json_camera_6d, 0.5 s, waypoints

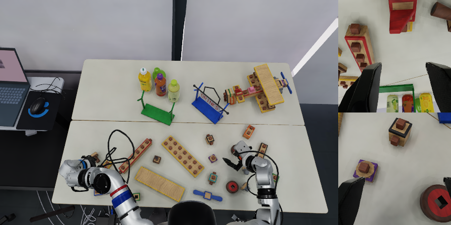R 273 178 991, -52 -19 83, 72 -62 30, 81. L -300 218 949, 31 10 95, -77 -55 31, 43. Camera 1048, -2 -44 -90
{"right": {"position": [0.273, 0.178, 0.991], "rotation": [-0.461, -0.759, -0.460, 0.723, -0.622, 0.302], "gripper": 0.081}, "left": {"position": [-0.300, 0.218, 0.949], "rotation": [-0.551, 0.829, 0.098, -0.774, -0.552, 0.312], "gripper": 0.043}}

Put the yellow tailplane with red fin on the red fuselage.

{"right": {"position": [0.273, 0.178, 0.991], "rotation": [-0.461, -0.758, -0.461, 0.722, -0.623, 0.302], "gripper": 0.081}, "left": {"position": [-0.311, 0.248, 0.971], "rotation": [-0.520, 0.854, -0.032, -0.824, -0.491, 0.282], "gripper": 0.044}}
